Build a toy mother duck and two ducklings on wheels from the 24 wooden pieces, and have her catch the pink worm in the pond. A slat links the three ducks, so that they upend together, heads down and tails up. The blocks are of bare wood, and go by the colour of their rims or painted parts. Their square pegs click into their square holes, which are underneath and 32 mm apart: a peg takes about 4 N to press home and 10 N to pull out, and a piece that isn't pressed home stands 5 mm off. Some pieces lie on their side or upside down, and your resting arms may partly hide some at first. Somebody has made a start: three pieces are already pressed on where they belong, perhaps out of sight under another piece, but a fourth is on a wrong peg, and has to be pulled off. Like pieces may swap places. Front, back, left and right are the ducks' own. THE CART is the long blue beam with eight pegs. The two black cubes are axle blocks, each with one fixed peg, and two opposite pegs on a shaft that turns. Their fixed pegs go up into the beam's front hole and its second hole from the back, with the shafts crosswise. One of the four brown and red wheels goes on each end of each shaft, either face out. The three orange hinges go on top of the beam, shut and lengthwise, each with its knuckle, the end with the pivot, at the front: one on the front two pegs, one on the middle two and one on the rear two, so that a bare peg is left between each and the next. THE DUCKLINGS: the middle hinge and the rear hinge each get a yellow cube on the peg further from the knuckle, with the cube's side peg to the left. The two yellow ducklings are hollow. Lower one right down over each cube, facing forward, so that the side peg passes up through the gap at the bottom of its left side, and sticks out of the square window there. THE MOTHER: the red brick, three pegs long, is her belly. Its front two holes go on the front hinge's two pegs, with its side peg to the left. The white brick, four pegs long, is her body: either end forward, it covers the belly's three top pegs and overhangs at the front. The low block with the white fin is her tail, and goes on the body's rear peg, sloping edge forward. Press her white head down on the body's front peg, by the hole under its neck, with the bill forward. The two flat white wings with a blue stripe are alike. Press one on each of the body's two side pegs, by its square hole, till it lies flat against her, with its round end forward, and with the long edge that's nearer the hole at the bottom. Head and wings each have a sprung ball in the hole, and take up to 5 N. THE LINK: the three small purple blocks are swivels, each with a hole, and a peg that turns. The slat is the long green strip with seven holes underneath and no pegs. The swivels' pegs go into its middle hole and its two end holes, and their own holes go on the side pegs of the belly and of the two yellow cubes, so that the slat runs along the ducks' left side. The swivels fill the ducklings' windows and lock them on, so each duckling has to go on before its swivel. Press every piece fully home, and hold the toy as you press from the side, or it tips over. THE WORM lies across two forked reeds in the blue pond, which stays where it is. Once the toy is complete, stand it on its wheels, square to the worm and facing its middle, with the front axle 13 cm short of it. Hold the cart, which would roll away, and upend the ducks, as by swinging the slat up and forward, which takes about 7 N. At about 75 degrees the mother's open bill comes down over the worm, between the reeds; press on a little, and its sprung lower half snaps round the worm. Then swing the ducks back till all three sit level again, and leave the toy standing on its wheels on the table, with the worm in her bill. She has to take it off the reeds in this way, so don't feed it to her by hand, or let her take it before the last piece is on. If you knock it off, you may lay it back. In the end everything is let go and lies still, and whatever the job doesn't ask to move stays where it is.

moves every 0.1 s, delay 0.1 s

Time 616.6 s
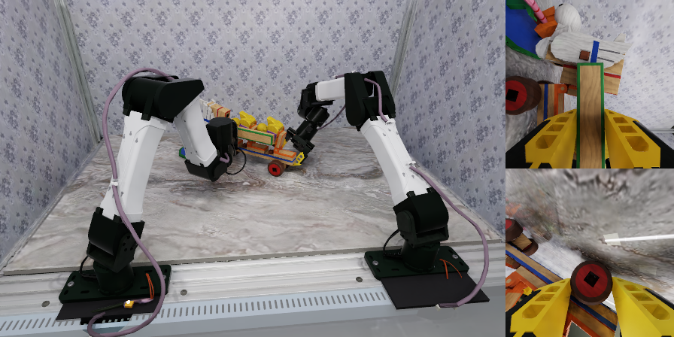C530 R522623471440576474578548459051 L478599479502498600499400498031

R506508496496500498490 L470543499487488508490
R507508496496500498490 L471543499487488508490
R506508496496500498490 L471543499487488508490
R501504498499500500490 L482535497489492507490
R495501501501499502490 L493527496491497505490
R491498504503499504490 L503520495494501504490
R487495507505499506490 L513513493496505503490
R488495507505499506490 L513513493496505503490
R485493509507499507490 L521507493498509502490
R482491511508499509490 L527502492499511501490
R479490512509498510490 L532499491500513500490
R479489513509498510490 L532498491501513500490
R479489512509498510490 L531500491500513500490
R480490512509498510490 L532502490499512501490
R480490513509499510490 L533505489498512502490
R480490513509499509490 L534507488497512502490
R481490512509499509490 L535510487496512503490
